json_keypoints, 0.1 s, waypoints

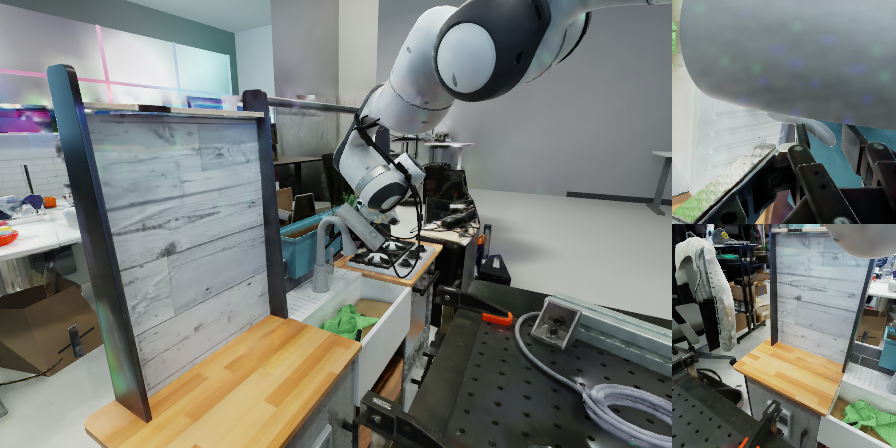R 740 -378 221, 66 4 -75, 72 22 65, 28. Camera 243 366 549, 53 -81 -27, -84 -55 0
{"arm": {"points": [660.1, -382.6, 310.7, 722.4, -383.0, 205.4, 756.9, -372.7, 236.5]}}

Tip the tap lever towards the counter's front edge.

{"arm": {"points": [659.5, -384.8, 311.8, 722.6, -385.2, 207.0, 757.3, -375.3, 238.9]}}
